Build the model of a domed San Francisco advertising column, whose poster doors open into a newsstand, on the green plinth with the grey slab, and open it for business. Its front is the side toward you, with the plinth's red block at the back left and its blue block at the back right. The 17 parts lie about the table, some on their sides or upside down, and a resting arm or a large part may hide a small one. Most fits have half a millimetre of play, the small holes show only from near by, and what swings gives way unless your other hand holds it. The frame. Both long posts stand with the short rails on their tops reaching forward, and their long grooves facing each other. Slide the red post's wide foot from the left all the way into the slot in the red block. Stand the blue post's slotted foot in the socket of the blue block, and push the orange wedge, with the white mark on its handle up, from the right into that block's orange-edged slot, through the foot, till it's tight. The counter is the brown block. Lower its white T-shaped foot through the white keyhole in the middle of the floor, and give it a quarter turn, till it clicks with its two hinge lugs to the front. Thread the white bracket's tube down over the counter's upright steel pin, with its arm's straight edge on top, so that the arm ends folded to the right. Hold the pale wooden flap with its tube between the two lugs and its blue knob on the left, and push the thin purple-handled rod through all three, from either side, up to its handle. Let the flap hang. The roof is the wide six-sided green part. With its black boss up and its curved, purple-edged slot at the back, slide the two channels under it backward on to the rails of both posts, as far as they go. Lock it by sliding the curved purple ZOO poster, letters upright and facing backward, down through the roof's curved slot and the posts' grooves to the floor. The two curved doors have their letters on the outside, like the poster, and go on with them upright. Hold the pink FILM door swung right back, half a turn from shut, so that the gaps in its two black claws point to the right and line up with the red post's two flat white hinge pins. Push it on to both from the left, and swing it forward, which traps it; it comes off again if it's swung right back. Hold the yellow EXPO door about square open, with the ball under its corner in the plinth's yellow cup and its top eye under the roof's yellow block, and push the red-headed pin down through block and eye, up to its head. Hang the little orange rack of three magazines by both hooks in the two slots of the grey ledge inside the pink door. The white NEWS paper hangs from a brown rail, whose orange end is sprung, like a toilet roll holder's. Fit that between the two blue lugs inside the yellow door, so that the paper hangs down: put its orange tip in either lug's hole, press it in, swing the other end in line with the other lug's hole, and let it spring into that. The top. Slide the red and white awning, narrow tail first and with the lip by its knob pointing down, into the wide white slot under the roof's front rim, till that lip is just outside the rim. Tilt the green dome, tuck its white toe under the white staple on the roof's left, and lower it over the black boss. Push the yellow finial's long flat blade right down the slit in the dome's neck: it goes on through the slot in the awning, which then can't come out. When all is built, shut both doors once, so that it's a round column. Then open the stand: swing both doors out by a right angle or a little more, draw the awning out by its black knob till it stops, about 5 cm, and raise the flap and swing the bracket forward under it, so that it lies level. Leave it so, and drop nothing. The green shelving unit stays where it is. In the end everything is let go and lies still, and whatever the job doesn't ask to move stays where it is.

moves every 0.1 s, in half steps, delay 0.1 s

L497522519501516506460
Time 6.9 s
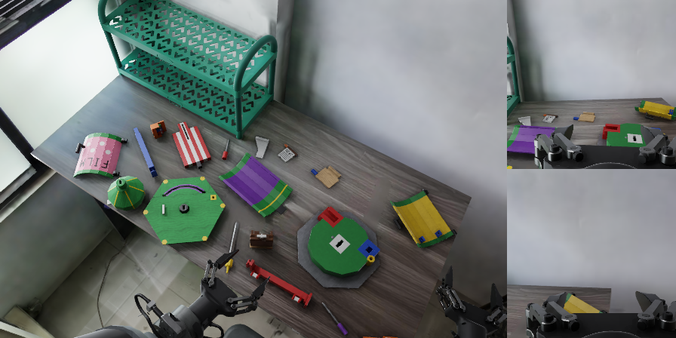C559 R613716316539523589591506459090e564703161 L500712322568524570572498431089e398662206

L494544537502530512460
L486556553505536515460
L486556553503536516476e448530618
L484558553503534518488
L486556553505534515500
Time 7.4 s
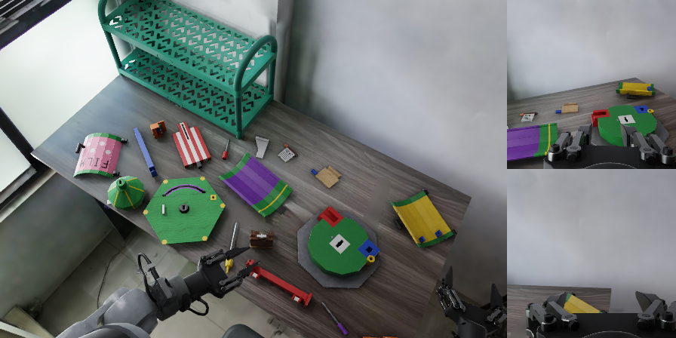C559 R613716316539523589591506459090e564703161 L499725331583532546547506412037e388668230

L486558553503536516500
L485558555503536516500
L486552551502532514500
L489546542502526512500
L491538534502520510500
